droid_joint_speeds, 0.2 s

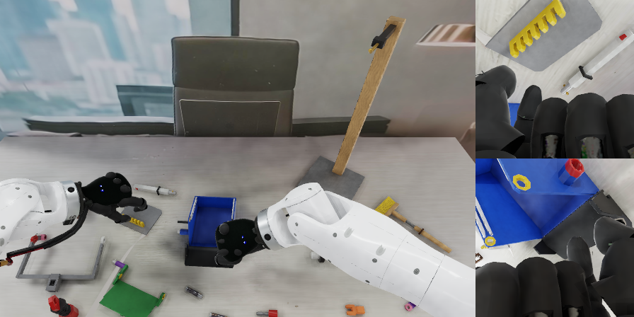R joints -55 -57 27 -85 -120 -42 -30, 401 -11 57, 17 -1 -99, -8 -100 0, 13, tips -12 -137 188, -5 -154 187, -19 -117 104, -8 -115 99, 5 -116 88. L joints 62 -39 -44 -72 68 -37 11, 494 239 68, -13 -28 -95, 87 -50 3, 16, tips -14 144 196, -10 161 189, -13 122 113, 1 121 103, 13 122 90. Camera 90 -16 695, 69 -1 -73, -2 -100 0

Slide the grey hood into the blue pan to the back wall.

[0.00, 0.00, 0.00, 0.00, 0.00, 0.00, 0.00, 0.84, 0.000, 0.000, 0.000, 0.000, 0.000, 0.000, 0.000, 0.000, 0.000, 0.000, 0.000, 0.000, 0.000, 0.000, 0.000, 0.04, -0.01, -0.05, 0.04, -0.17, 0.04, -0.13, 0.80, 0.000, 0.000, 0.000, 0.000, 0.000, 0.000, 0.000, 0.000, 0.000, 0.000, 0.000, 0.000, 0.000, 0.000, 0.000]
